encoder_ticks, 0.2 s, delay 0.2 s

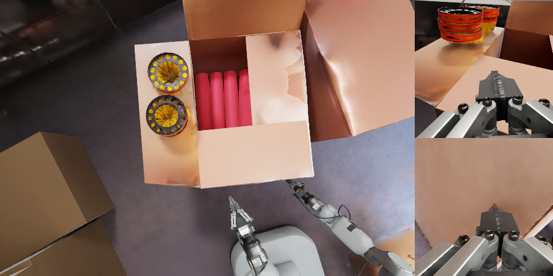R joints -51 62 -25 47 15 33 5, 490 -152 404, 81 46 -37, 58 -75 32, 0. L joints 44 -42 15 -129 -60 8 -69, 543 218 879, 96 16 -24, 20 -97 12, 0. Camera 723 268 1794, 8 -2 -100, -24 -97 0
1465,2749,1764,2578,2218,2427,2105,0,2544,1569,2219,584,1364,2135,1259,0

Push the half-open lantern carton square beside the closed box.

1465,2749,1764,2578,2218,2427,2105,0,2626,1574,2263,559,1432,2063,1240,0
